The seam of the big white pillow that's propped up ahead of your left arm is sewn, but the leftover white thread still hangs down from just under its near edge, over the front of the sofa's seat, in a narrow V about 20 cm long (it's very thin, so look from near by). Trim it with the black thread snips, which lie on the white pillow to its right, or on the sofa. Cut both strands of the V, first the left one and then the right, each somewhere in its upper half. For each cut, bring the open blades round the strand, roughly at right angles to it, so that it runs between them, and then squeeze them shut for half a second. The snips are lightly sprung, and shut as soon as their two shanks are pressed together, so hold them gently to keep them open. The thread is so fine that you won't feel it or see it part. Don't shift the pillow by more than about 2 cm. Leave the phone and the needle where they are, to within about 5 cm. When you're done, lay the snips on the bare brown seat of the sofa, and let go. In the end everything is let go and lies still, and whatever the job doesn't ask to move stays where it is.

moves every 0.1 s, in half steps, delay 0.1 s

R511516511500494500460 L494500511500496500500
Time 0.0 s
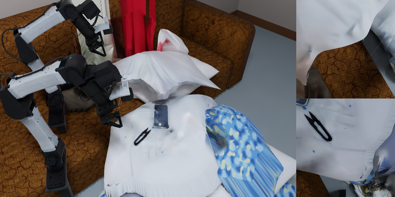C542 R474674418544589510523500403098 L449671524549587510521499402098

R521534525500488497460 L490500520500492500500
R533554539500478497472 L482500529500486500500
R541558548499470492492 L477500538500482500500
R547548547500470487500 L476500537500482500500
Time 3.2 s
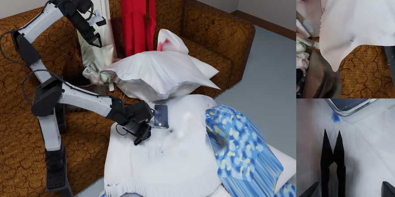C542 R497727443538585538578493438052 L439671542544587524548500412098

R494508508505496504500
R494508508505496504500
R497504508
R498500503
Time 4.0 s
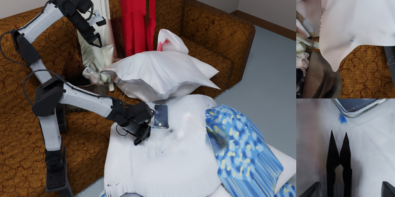C542 R496728445536584541579496439052 L439671542544587524548500413098

R495500503505500497500
R491502508512500494500
R487500510518500494500
R497486510516502490500
R508470506513504487500
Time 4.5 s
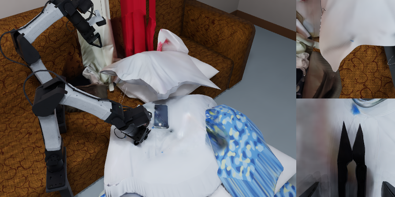C542 R492733446533583545580500441052 L439671542544587524548500413098

R513464506510504487500
R513466503506504489500
R510472500506506492500
R508472499505506494500
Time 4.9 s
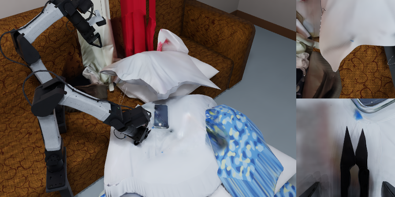C542 R493731447535581547581499441052 L439671542544587524548500413098

R507476498505504494500
R504486498
R501496498
hold
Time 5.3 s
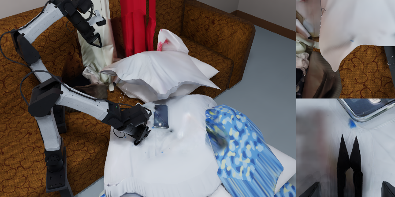C542 R494728447539579548579498439052 L439671542544587524548500413098

hold
R500512500499500507500
R500520500499500514500
R501522498499500514500
R501528498498500516500
R503526500499500514500
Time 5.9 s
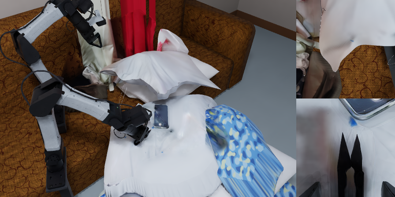C542 R494730446536580548579501439052 L439671542544587524549500413098

R504524501497500513500
R505522504499498512500
R505520504499498512500
R503516502499498512500
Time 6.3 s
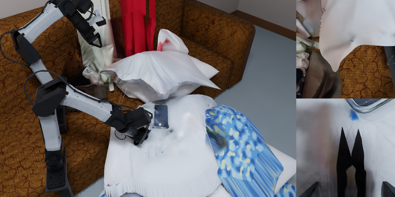C542 R494732446534581548579503439052 L439671542544587524549500413098

R503514502498498509500
R503512502498498509500
R503512502498498509500
R503512502498498509500
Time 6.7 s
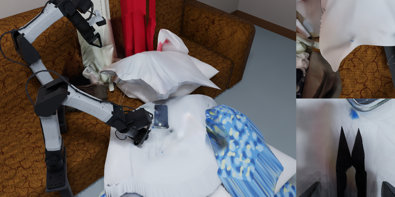C542 R494733447533581548579504439052 L439671542544587524549500413098

R502512501498498509500
R502510501499498507500
R502510501499498507500
R502508501498498506500
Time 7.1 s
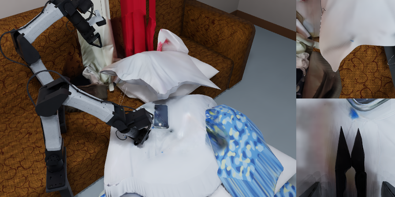C542 R494734447532582548579505439052 L439671542544587524549500413098

R500504500
hold
hold
hold
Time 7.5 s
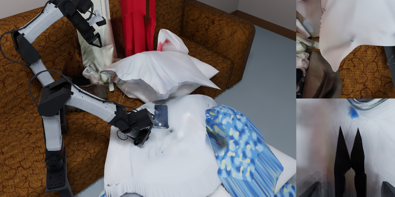C542 R494734447530583548579507439052 L439671542544587524549500413098

hold
hold
hold
R500504500
R500504500
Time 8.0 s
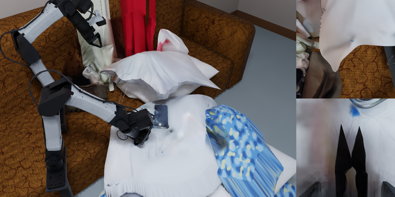C542 R494734447529583548579507440052 L439671542544587524549500413098

R502504501
R500504500
hold
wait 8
R498504499
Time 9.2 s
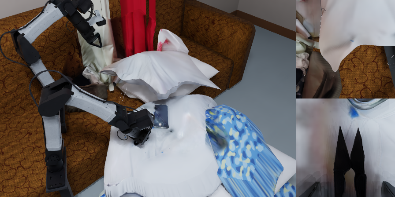C542 R495734447530582548579506440052 L439671542544587524549500413098

R497504498
R497504498
R497504498
hold
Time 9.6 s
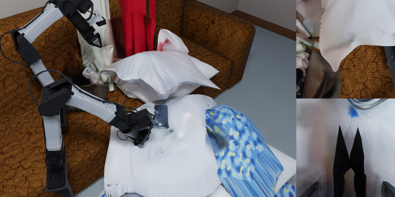C542 R495735447530583548579506440052 L439671542544587524549500413098

hold
hold
R499504502
R499506502
R499504502
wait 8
R500502500
R499502502
R499502502500502500474
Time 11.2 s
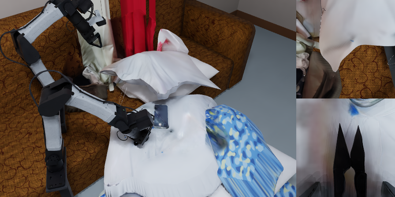C542 R494735447530583548579506439052 L439671542544587524549500413098

R497502500500502500474
R501502498500502500486
R504500495
R504500495
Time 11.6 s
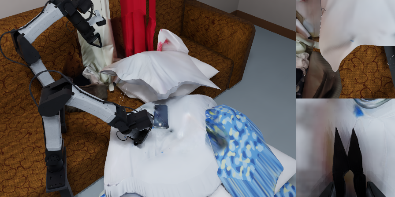C542 R494735448529582549580508440027 L439671542544587524549500413098

R502502494
R502484494
R501468493
R492440497496504499500
R487412500494506501500
R461390520493508499500
R439376549494508498500
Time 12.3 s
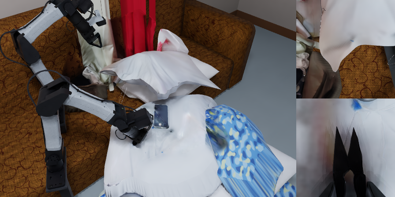C542 R492731446530584545578506437027 L439671542544587524549500413098

R443404544498506499500
R464436520500508503500
R487466497501510506500
R495472493502508504500
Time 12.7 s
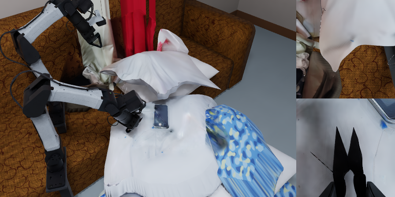C542 R485722453531585543578504437027 L439671542544587524549500413098

R498470499
R500468500
R503468502
R503470502
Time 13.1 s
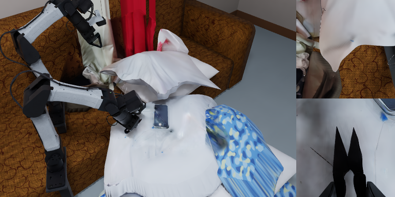C542 R485721452530586542576505435027 L439671542544587524549500413098

R500478503
R498488503
R499496504
R499500504
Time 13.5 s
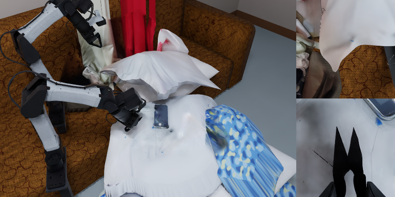C542 R485718452531585542576504435027 L439671542544587524549500413098

R502500504
R502500504
hold
hold
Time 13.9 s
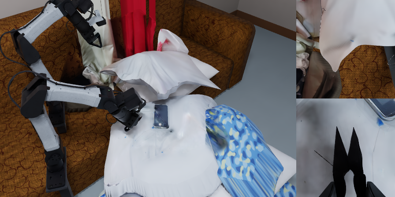C542 R485718452531585543576505435027 L439671542544587524549500413098

hold
hold
R482492516498502499500
R462486532497504500500
R444482545496508499500
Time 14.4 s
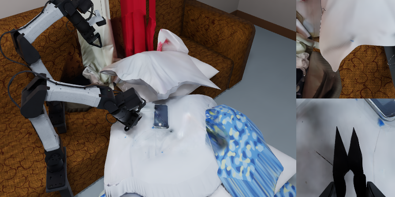C542 R484717454531584544576505435027 L439671542544587524549500413098

R429488551492510501500
R425504543488516506500
R427524537484520510500
R430534534483524512500
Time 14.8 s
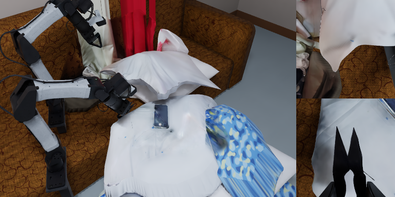C542 R474710467533583545577504436027 L439671542544587524549500413098

R432536535483526509500
R452532513485522506500
R459534513486524504500
R460540519485524503500
